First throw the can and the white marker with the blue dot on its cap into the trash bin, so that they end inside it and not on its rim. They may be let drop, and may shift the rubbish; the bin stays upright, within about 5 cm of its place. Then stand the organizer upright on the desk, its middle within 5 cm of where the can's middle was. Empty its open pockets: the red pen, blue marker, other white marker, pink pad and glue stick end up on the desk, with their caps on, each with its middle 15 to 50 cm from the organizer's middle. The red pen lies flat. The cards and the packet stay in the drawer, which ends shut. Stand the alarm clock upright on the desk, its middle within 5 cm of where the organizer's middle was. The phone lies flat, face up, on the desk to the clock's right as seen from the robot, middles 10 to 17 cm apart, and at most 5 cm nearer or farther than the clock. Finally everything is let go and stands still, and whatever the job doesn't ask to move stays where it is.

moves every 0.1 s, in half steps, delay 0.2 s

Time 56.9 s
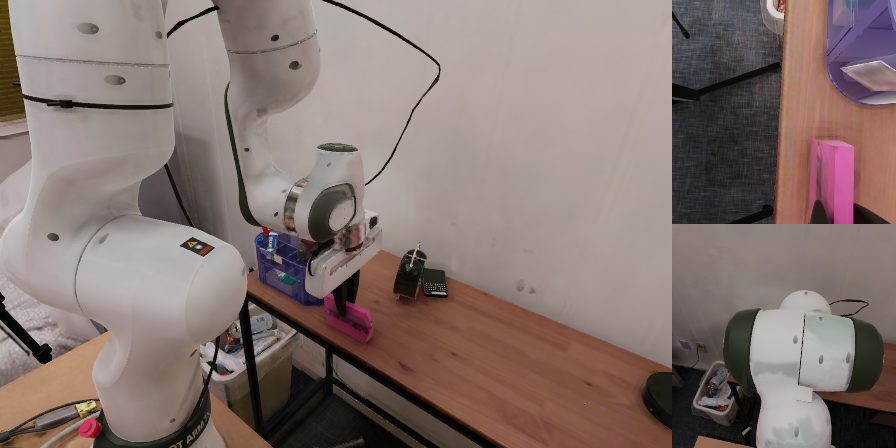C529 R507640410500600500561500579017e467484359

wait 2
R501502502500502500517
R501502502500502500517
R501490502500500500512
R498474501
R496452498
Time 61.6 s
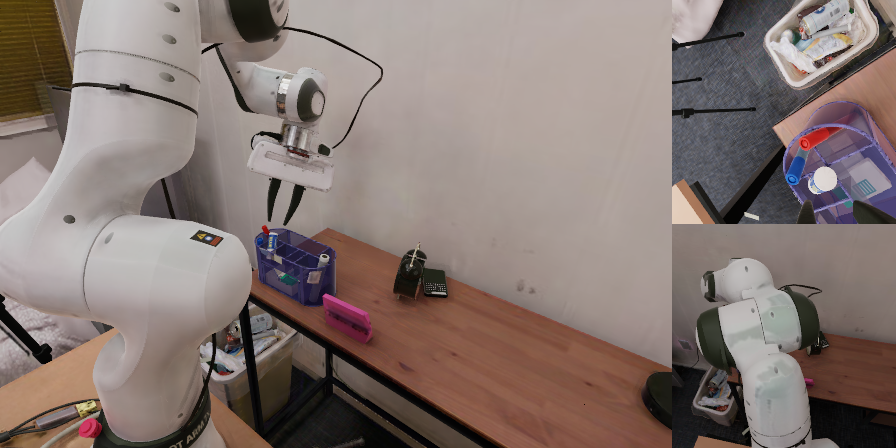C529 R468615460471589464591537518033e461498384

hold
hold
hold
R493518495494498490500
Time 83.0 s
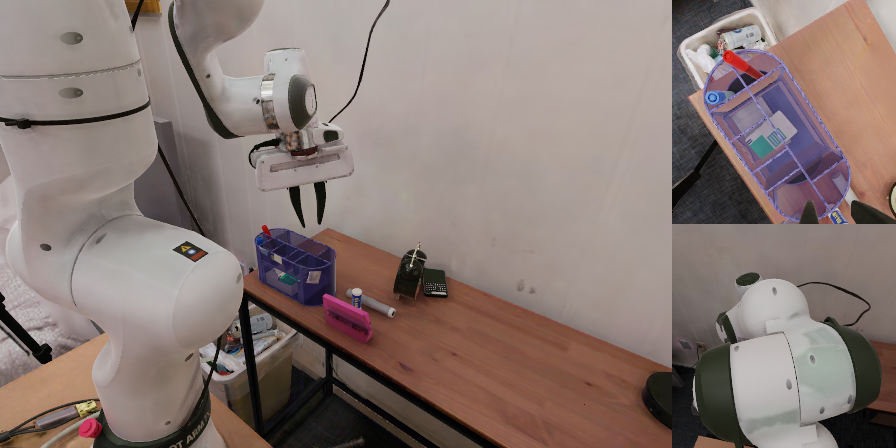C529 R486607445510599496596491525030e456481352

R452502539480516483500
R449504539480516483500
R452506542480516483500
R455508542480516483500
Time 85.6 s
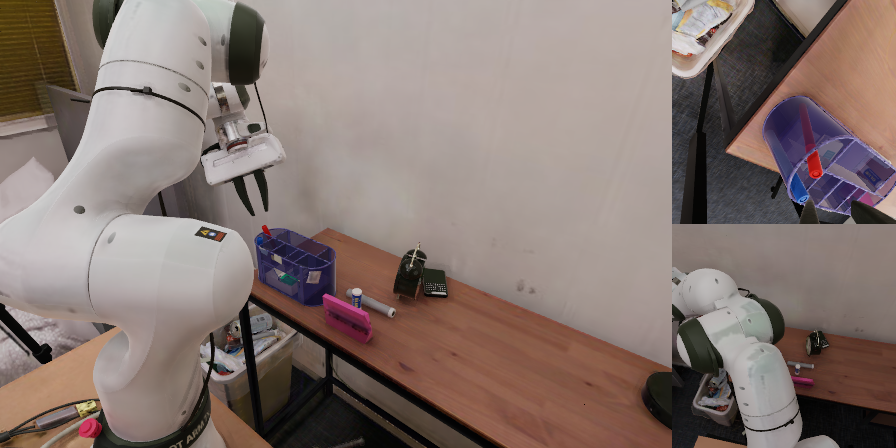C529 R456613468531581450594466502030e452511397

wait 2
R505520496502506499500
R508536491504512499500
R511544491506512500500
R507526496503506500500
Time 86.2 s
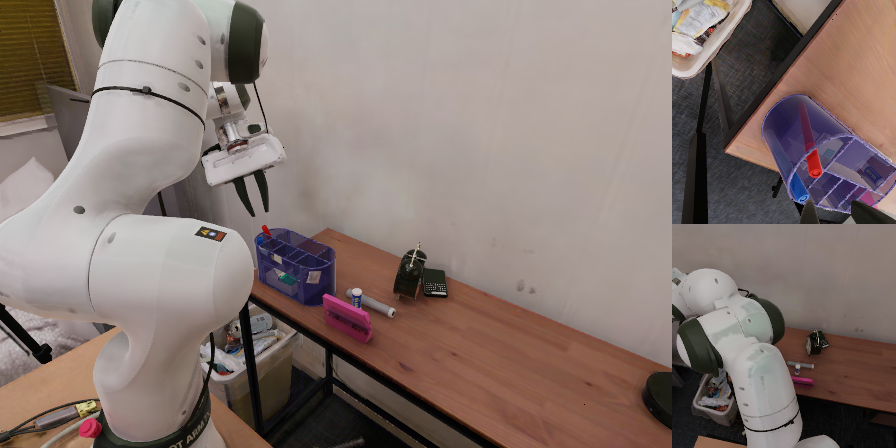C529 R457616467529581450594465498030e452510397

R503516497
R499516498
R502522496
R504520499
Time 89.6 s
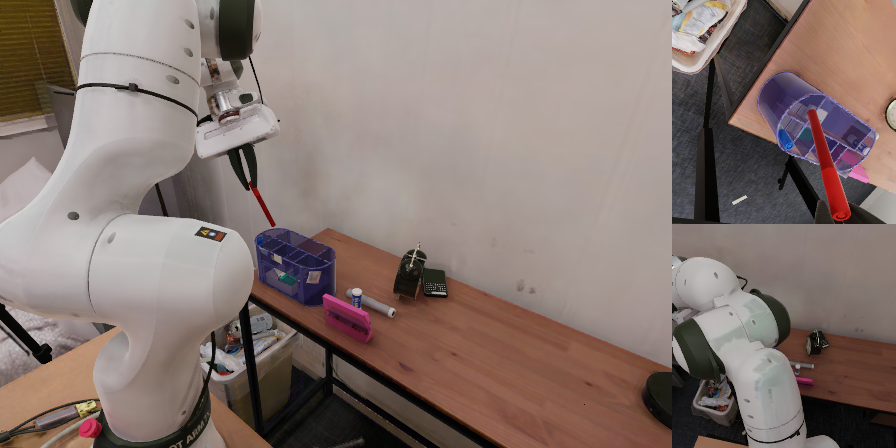C529 R454595464528582450594465495012e452501389

hold
R525494492508494506490
R552488484515488511490
R573486474520486514490
R569492472519486513490
R558504476519486513490
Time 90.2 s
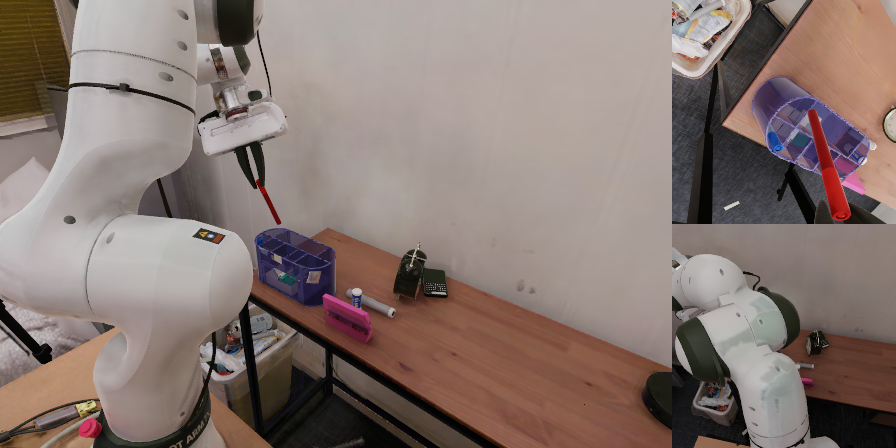C529 R463592462526588459596471499012e454495381

R560506474519484513490
R562506470519484513490
R560508469519486513490
R557514471517486514490
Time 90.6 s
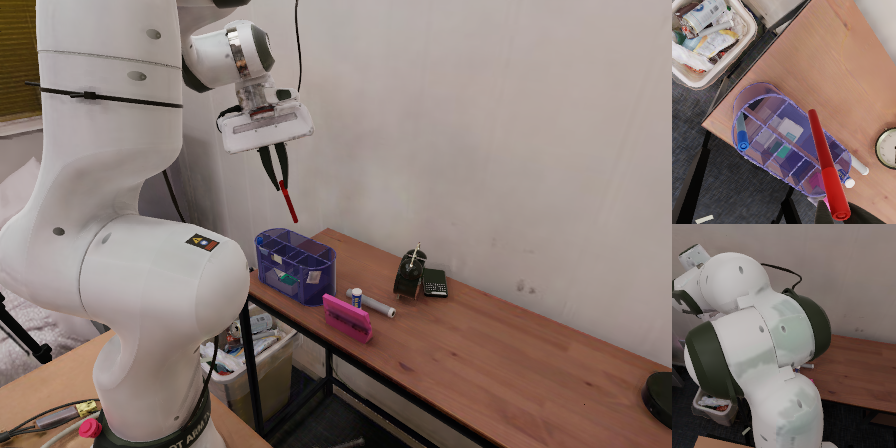C529 R476593457521594474598480506012e457486367

R560514472517484514490
R557518468519484513490
R555518468519486513490
R553520467519486513490
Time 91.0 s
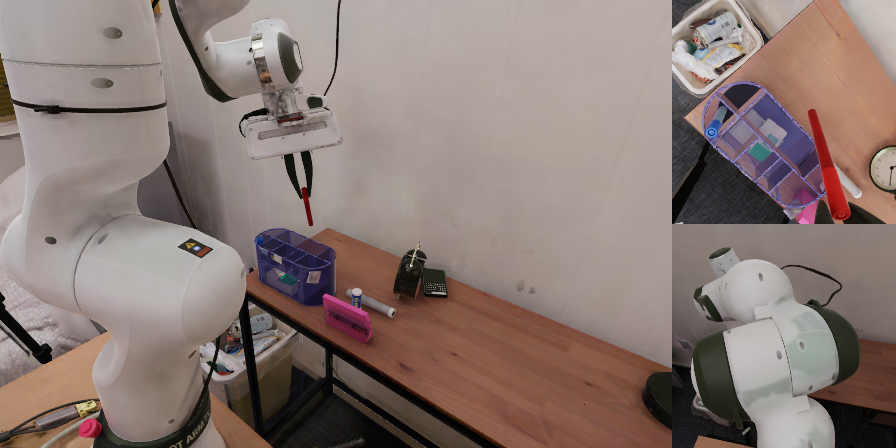C529 R488596451514598488598488515012e457482356

R553522470517484514490
R552524468519484513490
R552524468519486513490
R552524468519486513490
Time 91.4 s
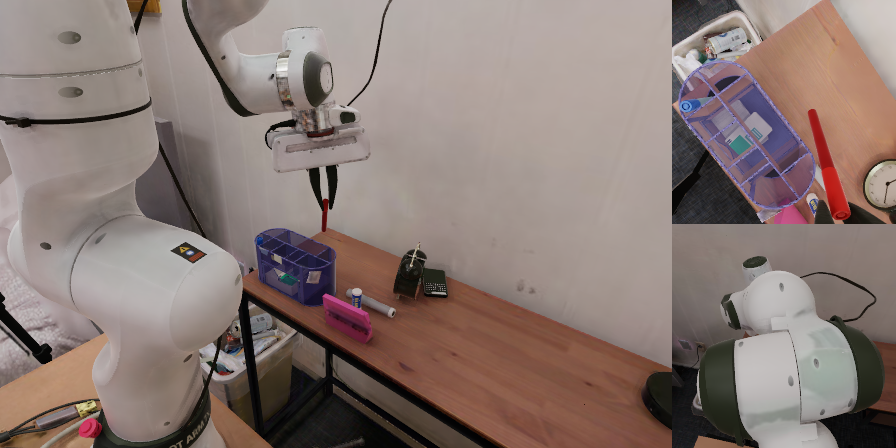C529 R500600445506600501597494524012e458480348

R549526468517484514490
R547528469517484514490
R547528469519486513490
R549532468519486513490
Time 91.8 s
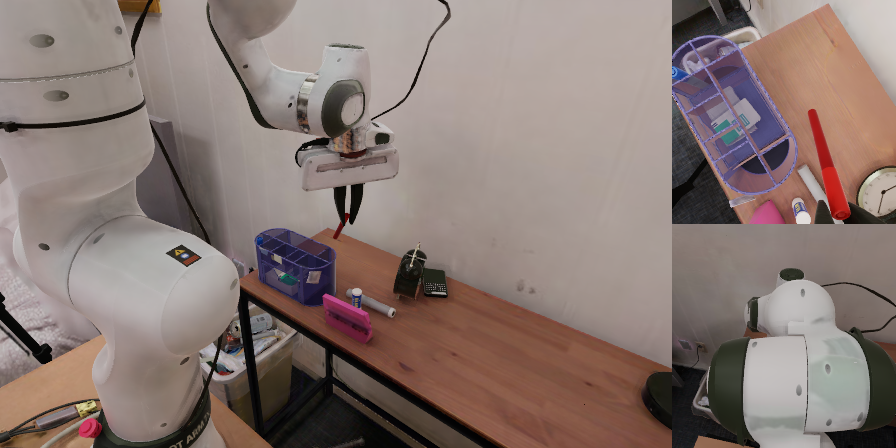C529 R511605438495599514594500534012e460479346

R549534468519484513490
R547534469520484514490
R546534471520486514490
R545536469517484514490
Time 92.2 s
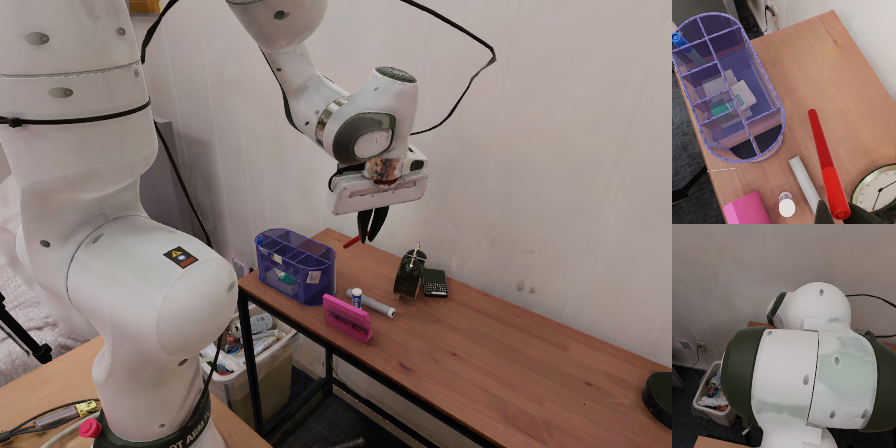C529 R521612430484595526590503544012e464480347

R545536469517484514490
R543536470519486513490
R542538469519486513490
R539540469519484513490
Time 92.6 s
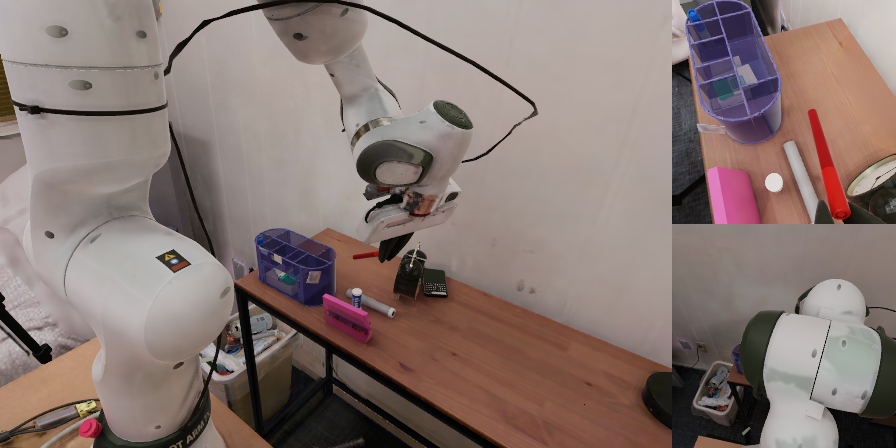C529 R530619423472589535584505554012e472484352

R540540470517484514490
R539542466517486514490
R536544466519486513490
R531546465519484513490
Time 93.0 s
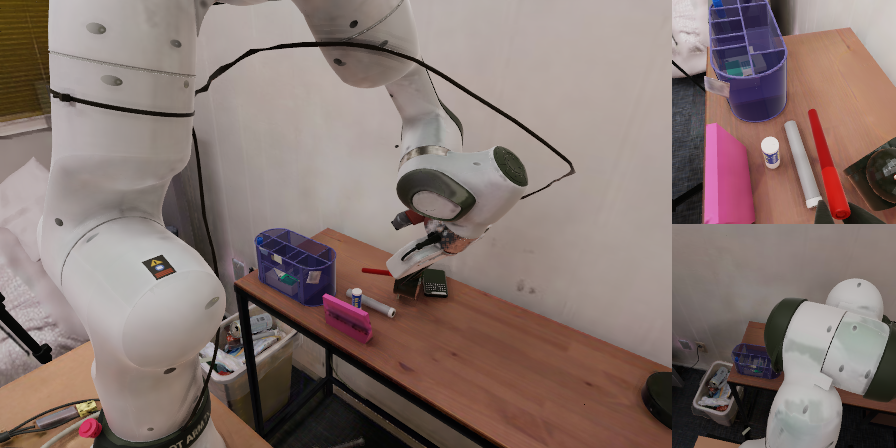C529 R537628415460581542577505563012e483490357

R531548465519484513490
R524550466517486514490
R518546469517488514490
R510530481511490509490
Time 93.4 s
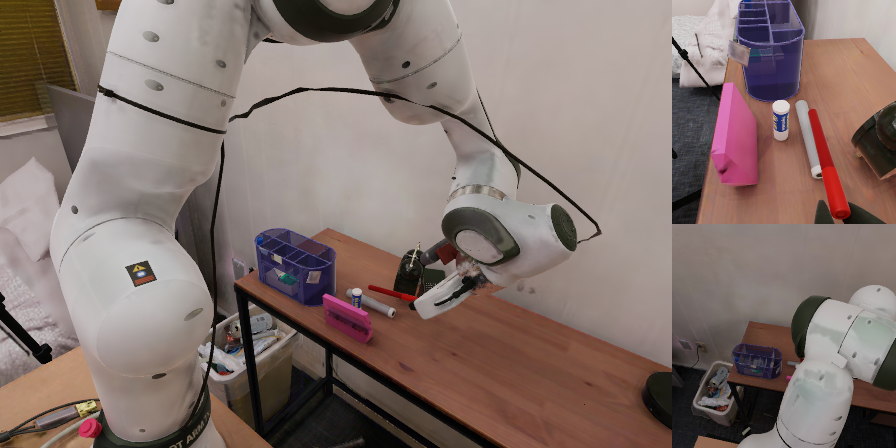C529 R543638407448571547570503572012e496498359

R505524488510492505490
R496522490507492505490
R493528482508494506490
R500524484508494506490
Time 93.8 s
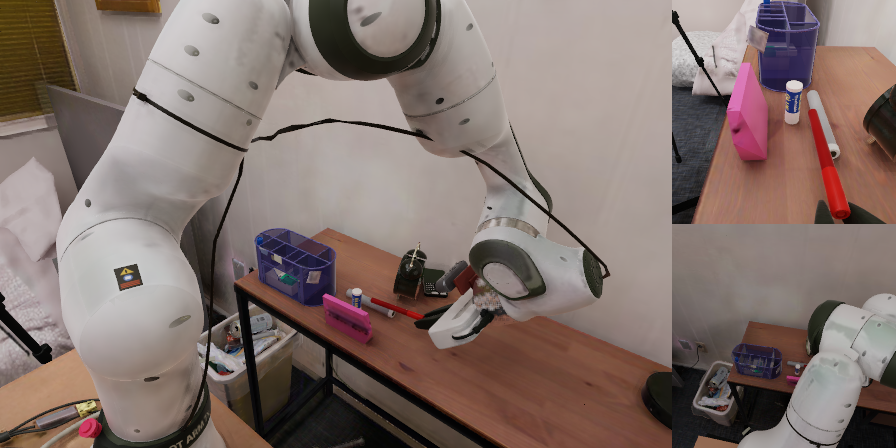C529 R543644403442565549565501576012e504506360

R501514492507494505490
R500512497
R500514500
R498514501
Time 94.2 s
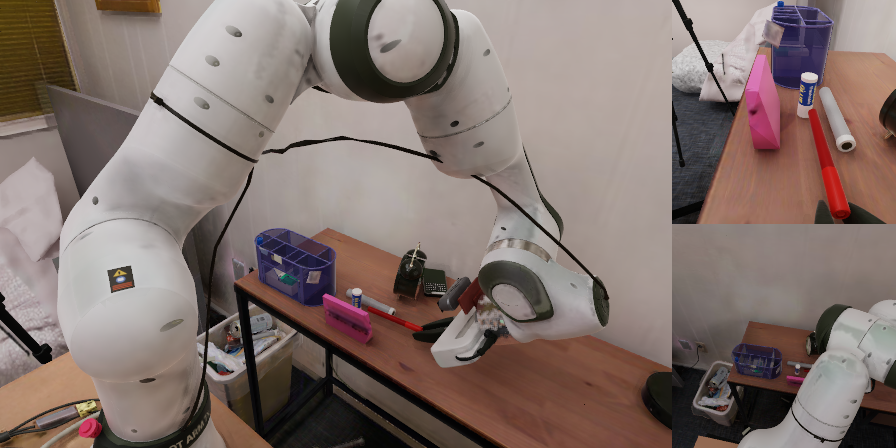C529 R543648400438561550563500578012e508510360

R503516503
R501516502
R501510502
hold
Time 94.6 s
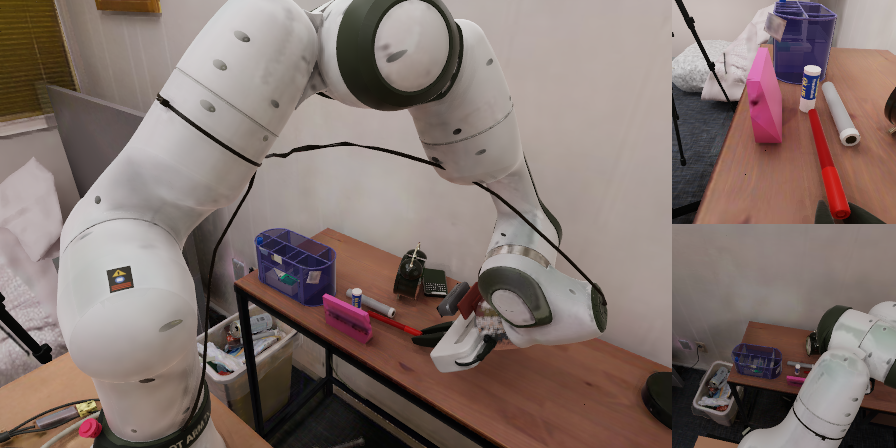C529 R543650400438561549562500578012e509512360

hold
hold
hold
hold
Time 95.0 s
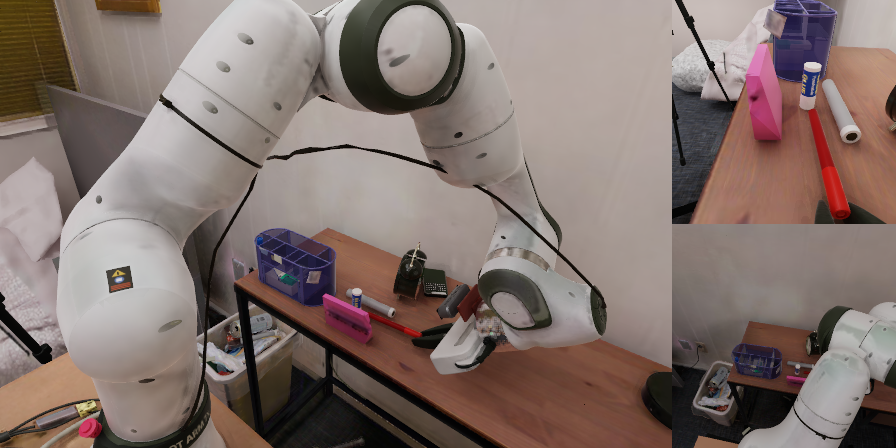C529 R543651401438561549562500578012e510512360

R500500500500502500516
R500500500500502500516
R505490496500500500512
R508478493
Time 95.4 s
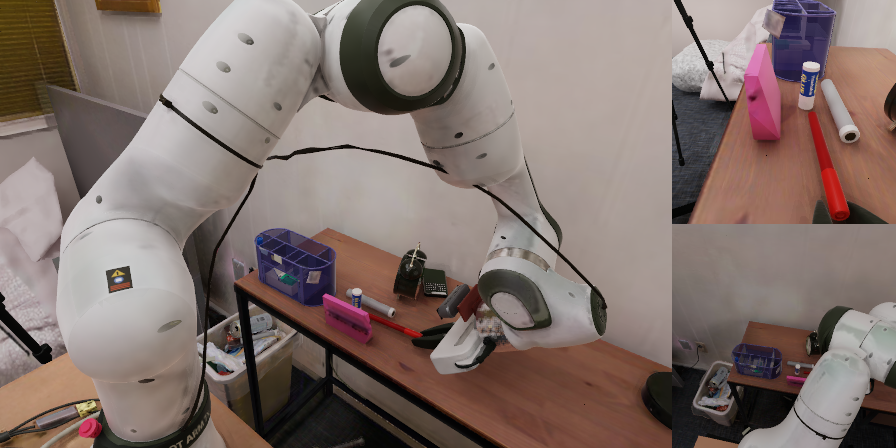C529 R543651401438561550563500578026e509512360

R514458488
R517446483
R493430495489504494500
R469420513480508486500
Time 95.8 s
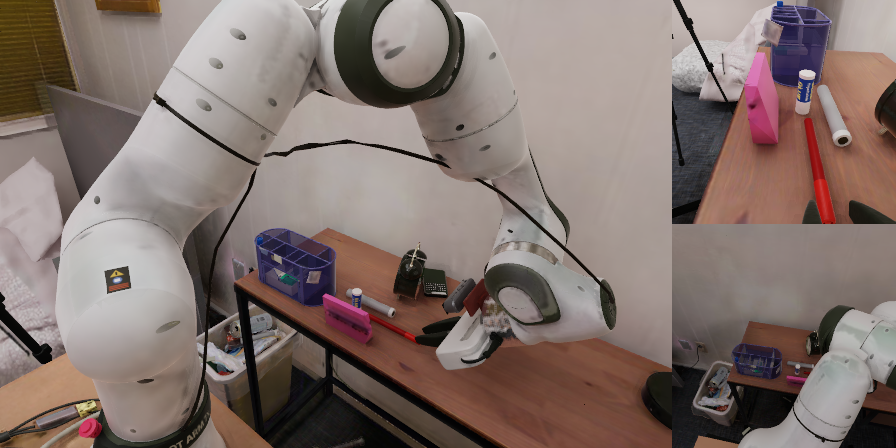C529 R546644399439561550563499578026e505507358

R446430529477508483500
R444450530481508487500
R449476521484508490500
R449474523485508489500
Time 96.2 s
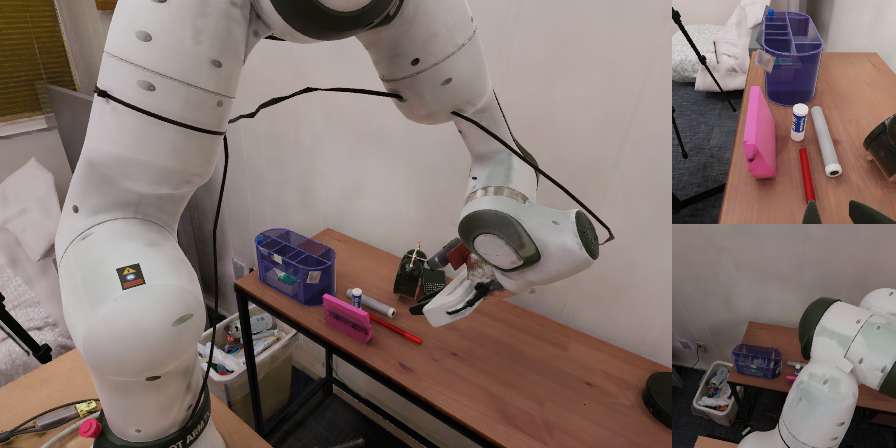C529 R539630404448573545568503574026e491493355

R444468533484508488500
R443470532484508488500
R444478527482508489500
R444478530482508489500
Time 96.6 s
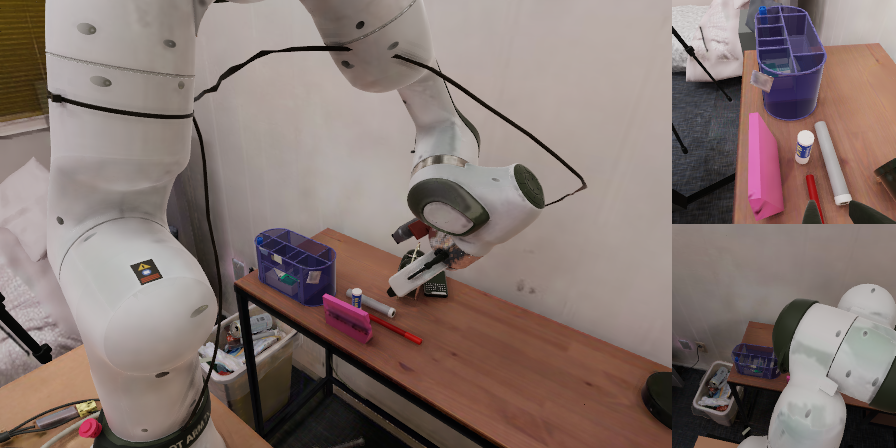C529 R529624410456581539572505569026e478486351

R444478533484508488500
R443480532484508488500
R443482529484508488500
R444482530484506488500
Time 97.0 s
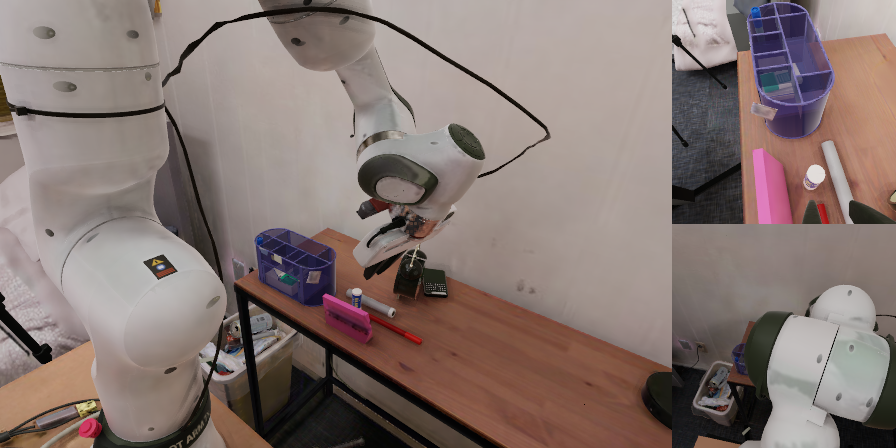C529 R517620417466588532577507564026e468481347

R445482532485506489500
R444486530482508489500
R444486530482508489500
R443488532484508488500
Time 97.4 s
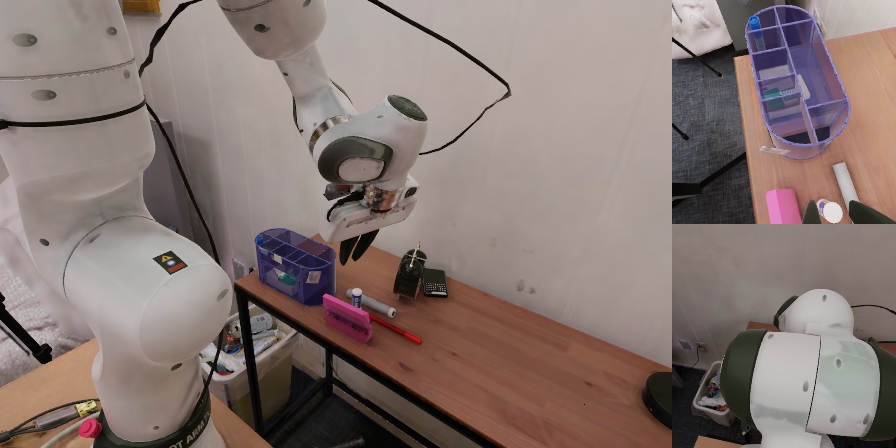C529 R506616425474594523580508559026e461479345

R444488533484508488500
R445490532484508488500
R444490533484508488500
R444490533484508488500
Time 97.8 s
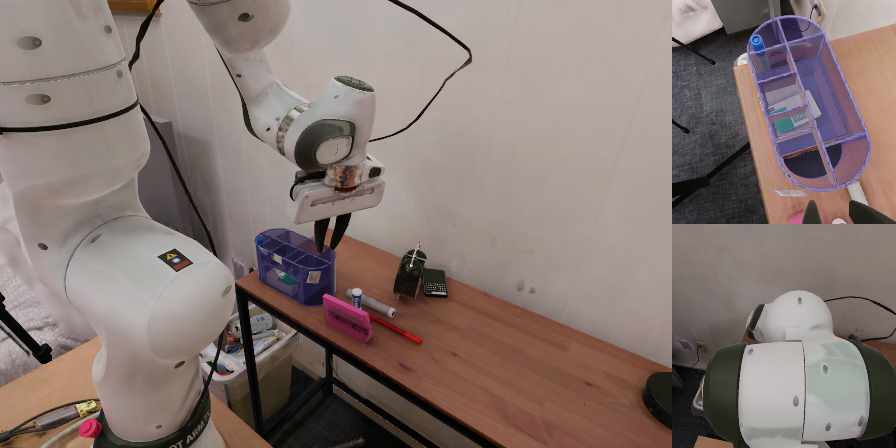C529 R494614432483598514584507554026e457479345

R447494533482508489500
R447496536482508489500
R447498536482508489500
R445498535484508488500
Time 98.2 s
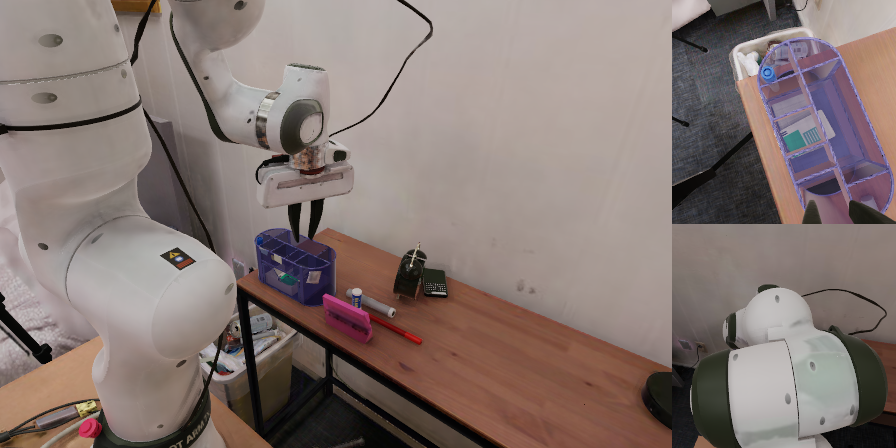C529 R482612439492600503588506548026e455479348

R445500535484508488500
R447502536484508488500
R470502521489504494500
R475502520489504494500
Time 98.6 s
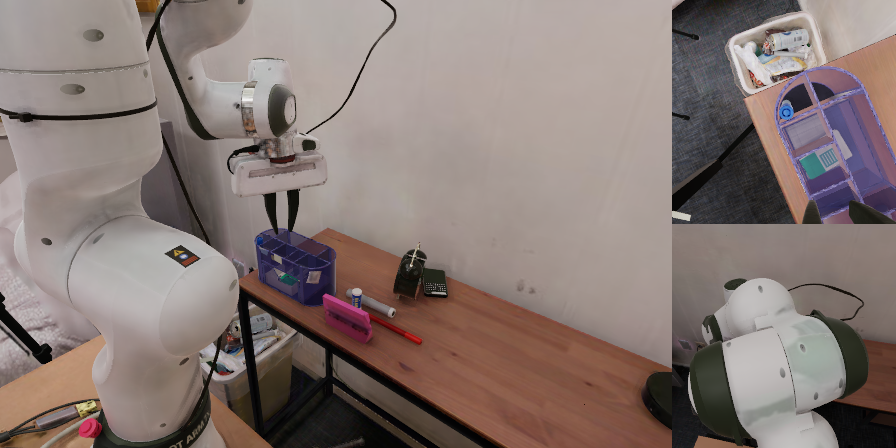C529 R470612446500600492591503542026e456481354

R476504515491506492500
R463504524489504491500
R478502514493502495500
R492500507495502497500
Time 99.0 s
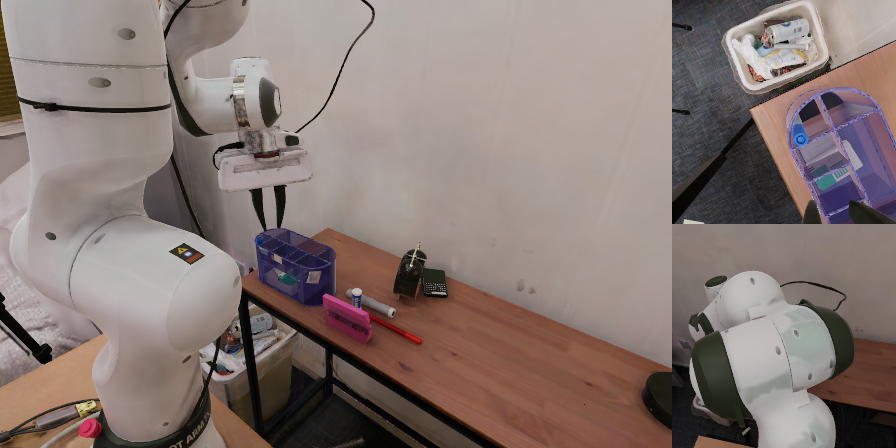C529 R463613451504599486592502540026e457483361

R488504508495502497500
R482506510493502495500
R485504510496502495500
R492500507496502495500
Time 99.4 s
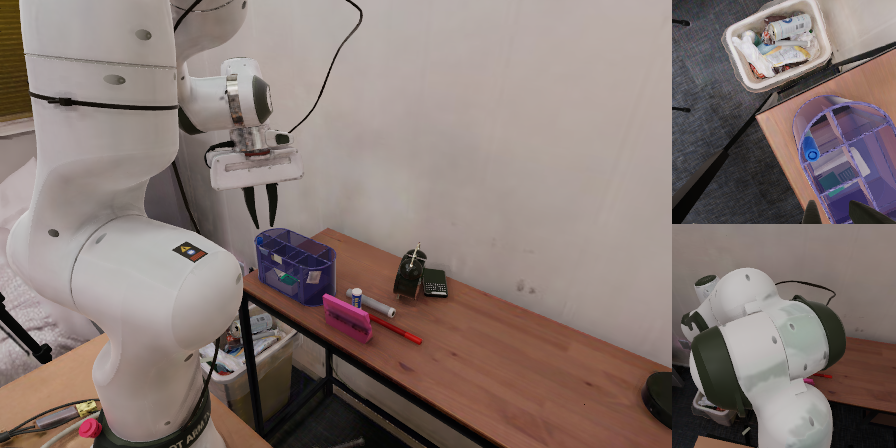C529 R460613452506598483592501538026e458485364

R491502505496502495500
R488504508495502497500
R489504509
R495502504
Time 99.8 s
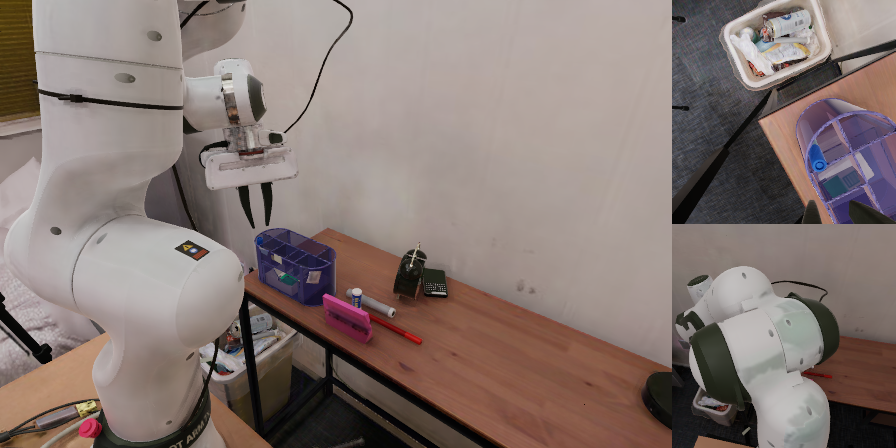C529 R458614454508598480593500537026e458486367

hold
R503500497
hold
hold
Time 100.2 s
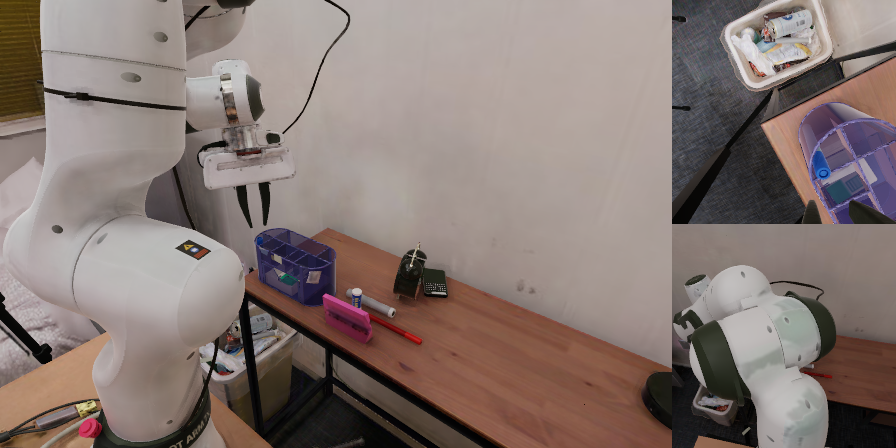C529 R457614455508598480593500537026e458487369

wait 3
R502520499499500498500
R503536497496502498500
R503544500
R502524506
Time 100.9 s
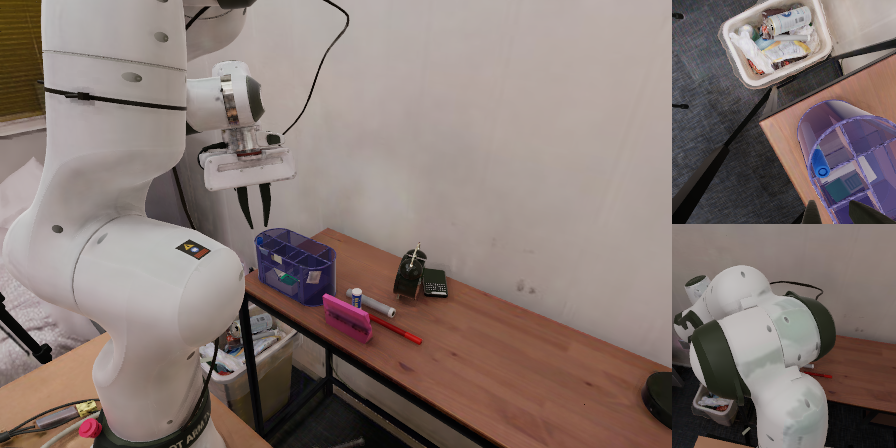C529 R458617453509597478593500536026e459488370

R501512504
R499514498
R500520497
R502520499
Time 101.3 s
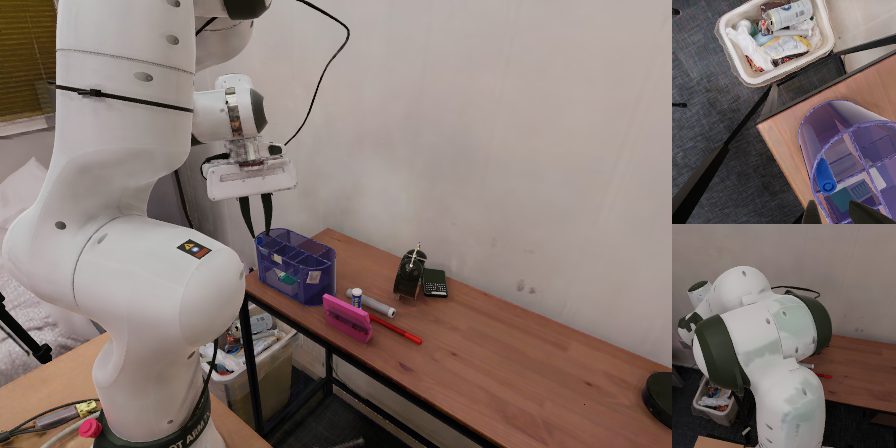C529 R458621454509597477593500536026e460490373

R501516502
R500516500
R500518500
R500512500
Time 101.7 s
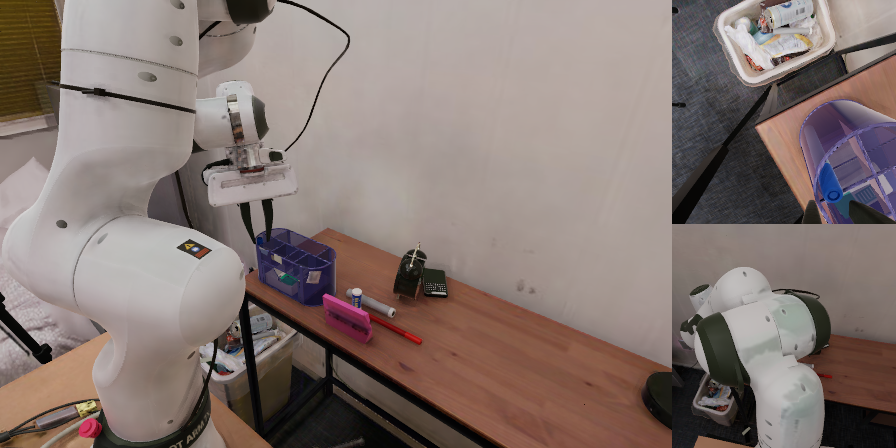C529 R458625453509597477593500536026e460491375

R498504501
hold
hold
hold
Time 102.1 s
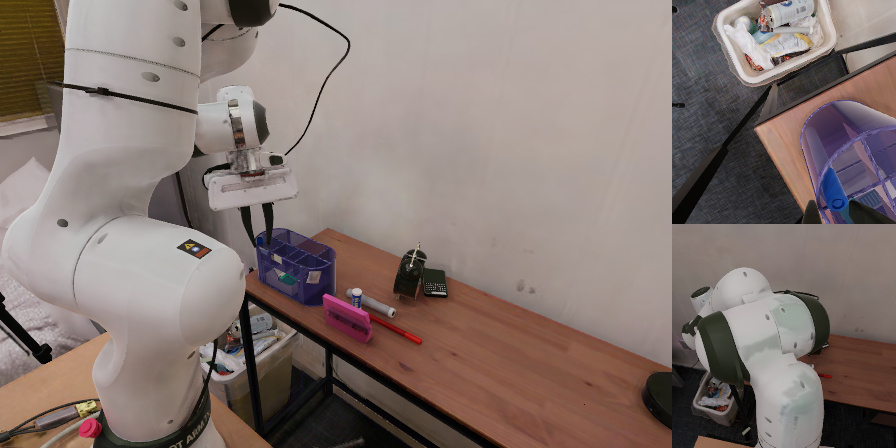C529 R458626453509597477593500536026e461491376

hold
R500500500500500500479
R500500500500500500479
R500500500500500500491
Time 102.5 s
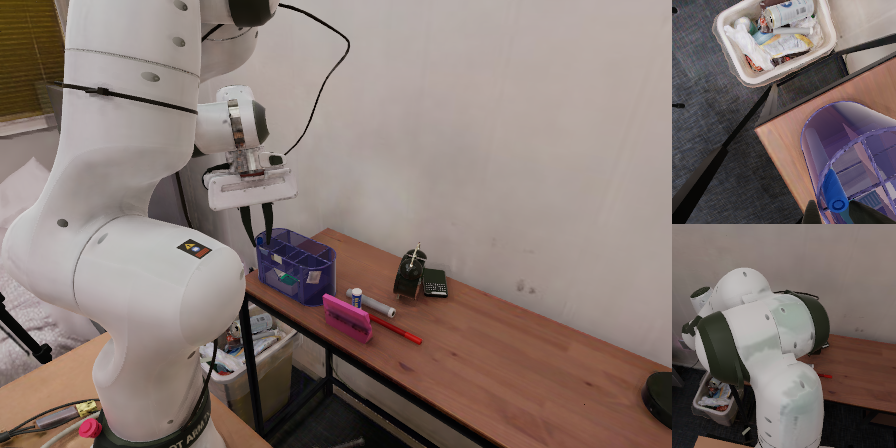C529 R458626453509597478593500536015e461491376

R500500500500500500493
R500500500500500500493
R500500500500500500493
R502478499
R502456496
R502428493
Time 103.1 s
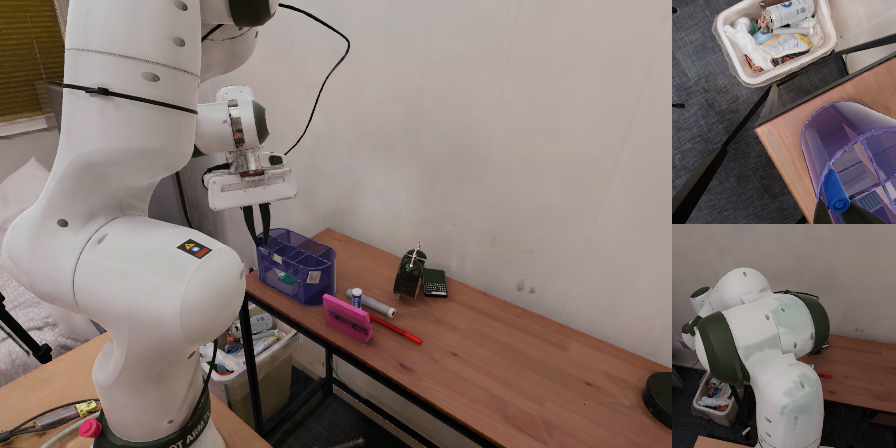C529 R458626454509597478593500536014e460490374

R498420491
R499420493
R499420493
R502418493
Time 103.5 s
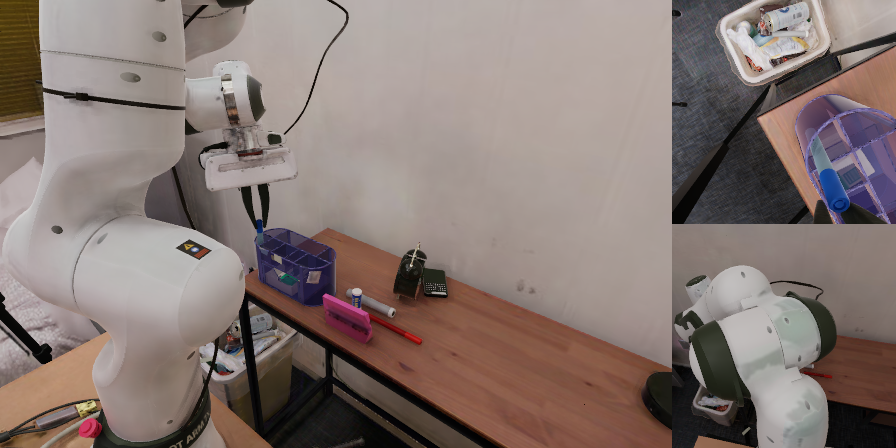C529 R459610453509597478593499536014e457486366

R501418492
R499452496
R497488497
R497510500
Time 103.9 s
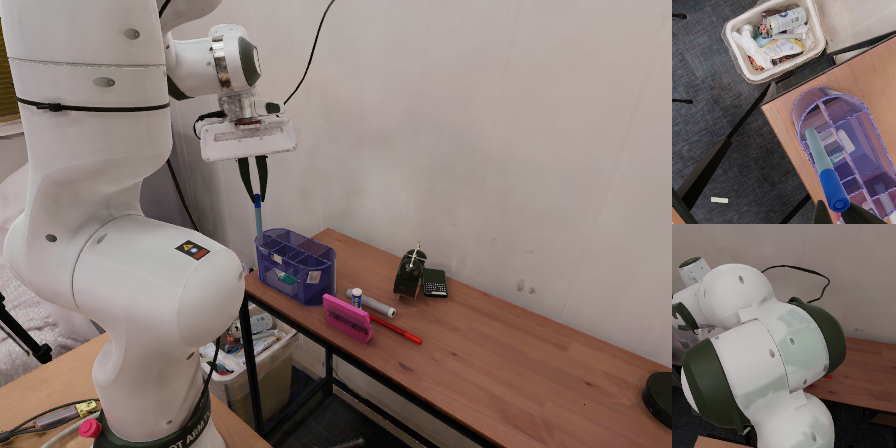C529 R459594452509597478593499536014e454482360

R500506503
hold
hold
hold
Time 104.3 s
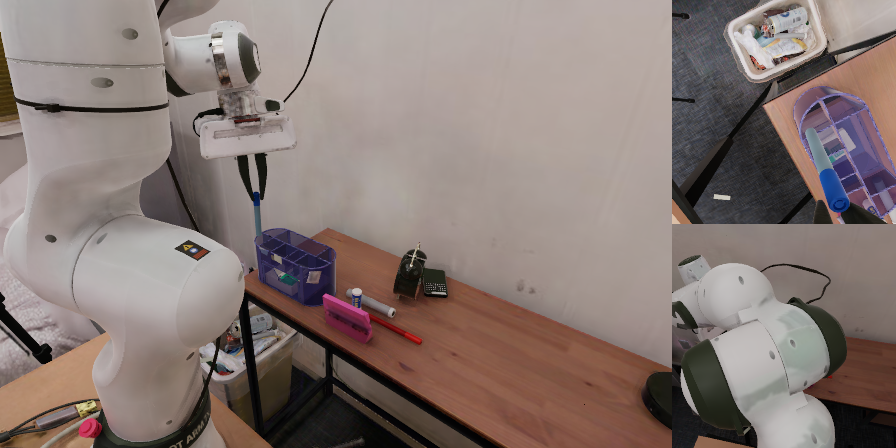C529 R459596452509597478593500536014e453481356

R522492483509496508490
R545486466520492514490
R563486450527490519490
R554494450526490517490
R548506461524490519490
R552508460524490519490
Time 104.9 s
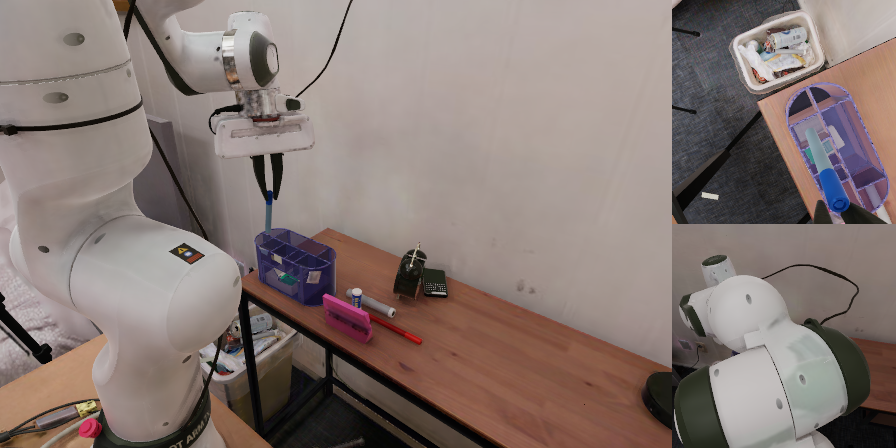C529 R469593444499600493591504542014e450478344

R553510457524490519490
R551512458524490519490
R551516461526490520490
R551518461526490520490
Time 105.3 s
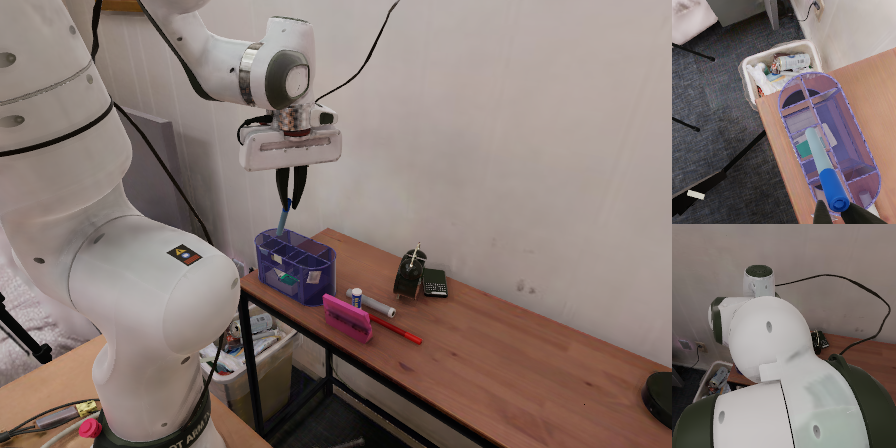C529 R481595436486599510587507549014e448477333

R549518462526490517490
R549518462526490517490
R548522464526490517490
R548524464526490520490
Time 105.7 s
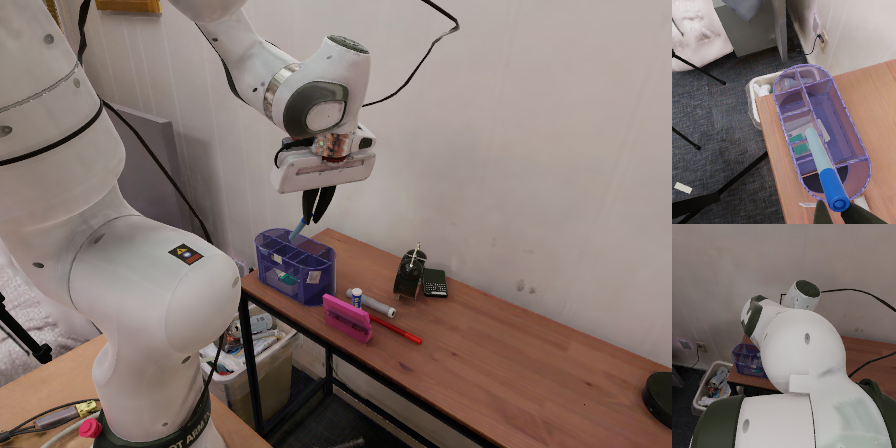C529 R492599428473593525582509557014e451477329

R548528466524490519490
R552526468524490519490
R550528469524490519490
R550528467526490520490
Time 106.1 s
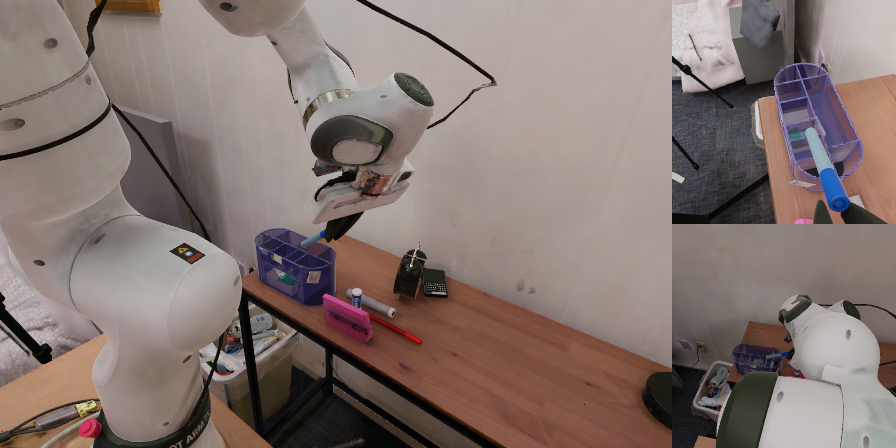C529 R502604420459583538577508564014e458478331

R550530467527490519490
R552530468526490517490
R550532469526490517490
R552534468524490519490
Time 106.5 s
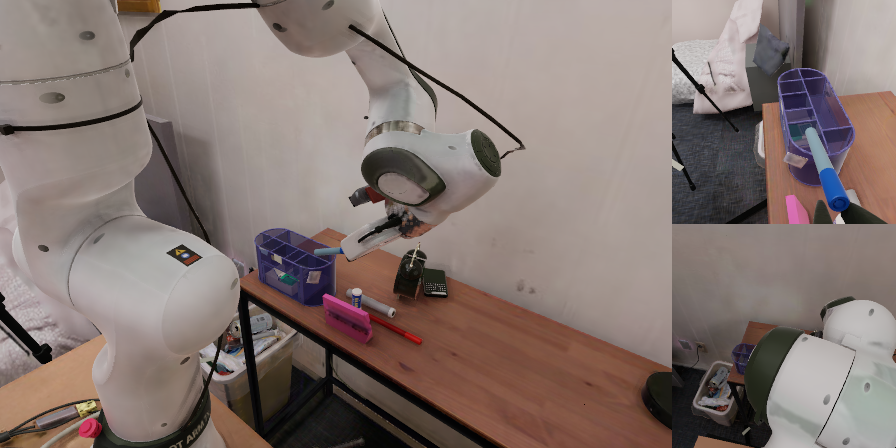C529 R512610412446569549571506570014e469481342

R552534468524490519490
R553532470526490517490
R552534471522492516490
R552536468517494514490
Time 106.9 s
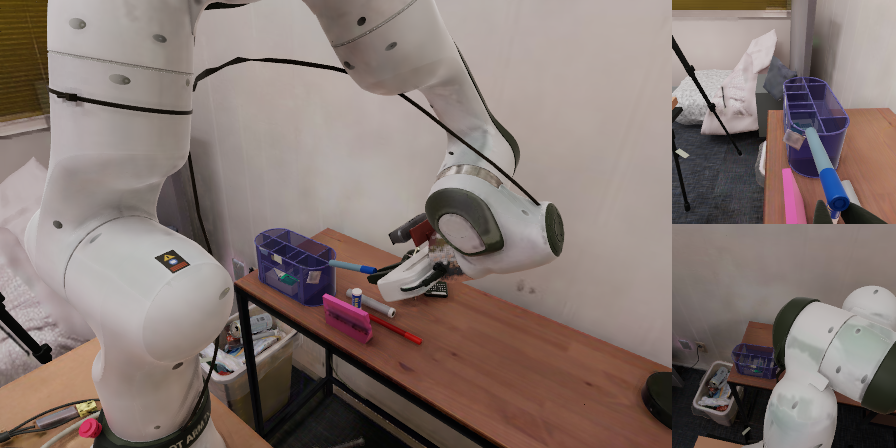C529 R522617405435552555565502576014e485490356

R550538469508496506490
R549536471
R547538469
R545538469
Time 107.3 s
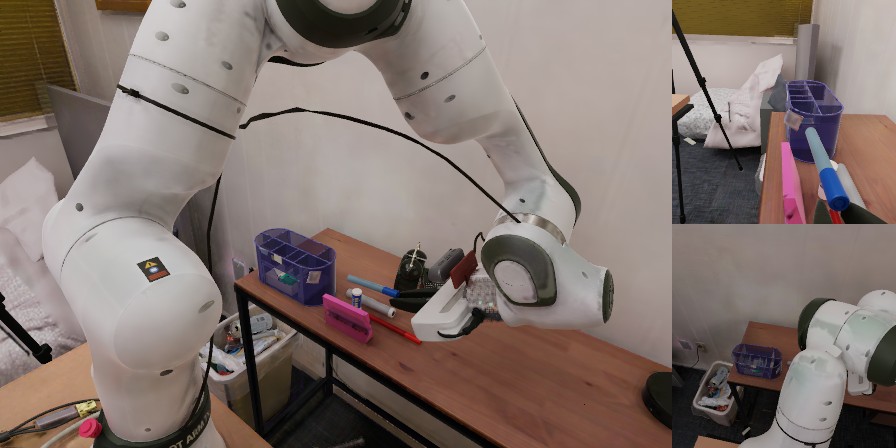C529 R533626397431545556563501577014e499503362

R548544466
R547544469
R546544471
R540542473
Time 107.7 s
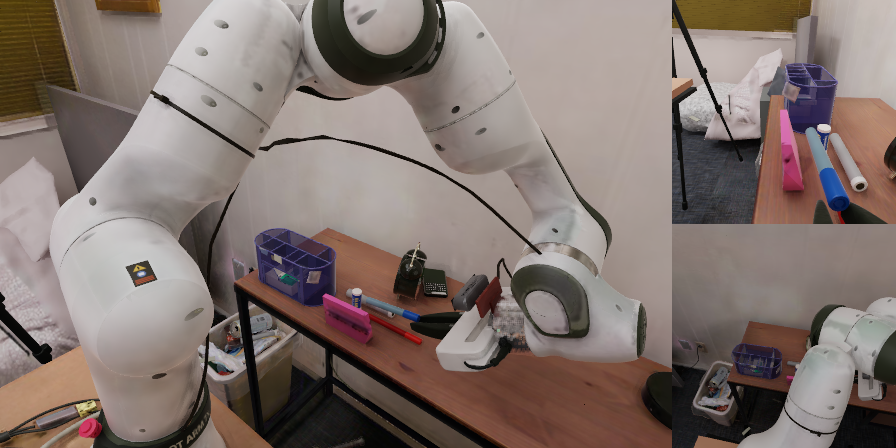C529 R542634391431545556563501577014e508512362

R525528483
R518524490
R515522493
R515528490
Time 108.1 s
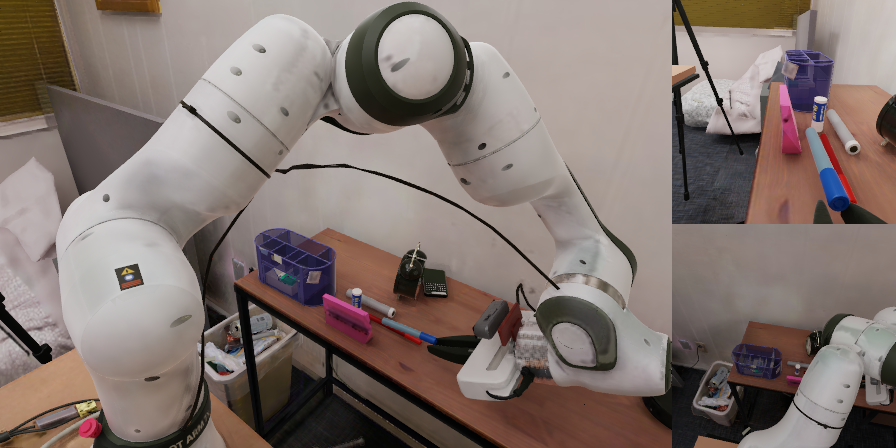C529 R548641386430544556563501577014e514520361

R515524490
R512516495
R507506499
R503508500
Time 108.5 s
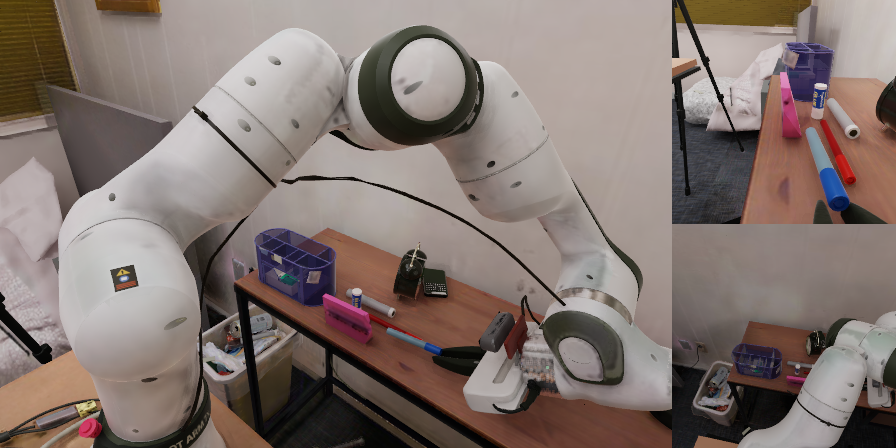C529 R550646384430545556563501578014e517524361

R501510502
R501516502
R501518502
R504514502
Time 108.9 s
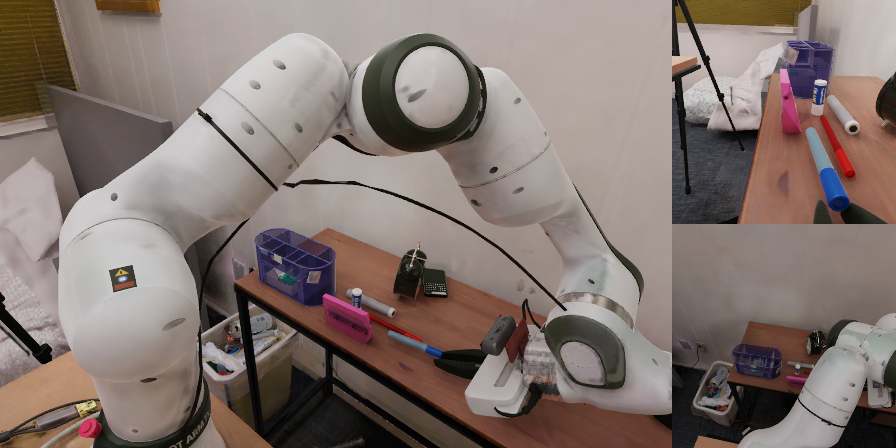C529 R550648384430544556563501578014e518526361

R504506502
R504502502
hold
hold
